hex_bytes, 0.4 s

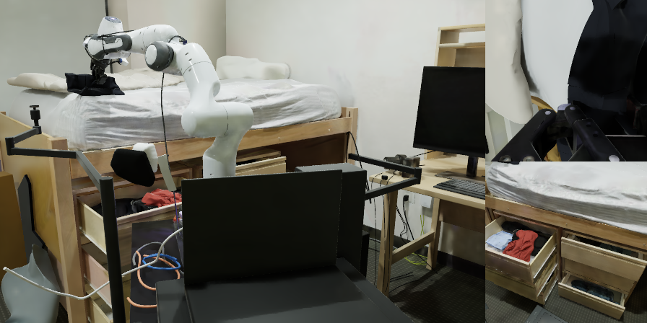R -705 75 1918, -45 77 45, 51 63 -58, 46. Camera 133, 0 24 97, 100 0 0

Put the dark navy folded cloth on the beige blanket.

7FB8007FB7F4807802358
